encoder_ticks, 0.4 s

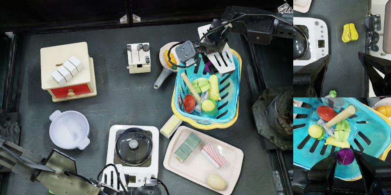R joints -31 -13 32 2 68 -45, 140 -228 149, -1 5 -100, 97 24 1, 30. L joints -29 17 -2 8 61 -32, -214 43 129, -1 -25 -97, -100 4 0, 58. Camera -264 -16 890, 40 -2 -92, -8 -100 -1
1690,1900,2409,2073,2824,1535,30,1714,2247,2024,2141,2737,1688,58

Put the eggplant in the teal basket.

1685,1943,2465,2063,2758,1521,6,1697,2296,1977,2125,2765,1680,59
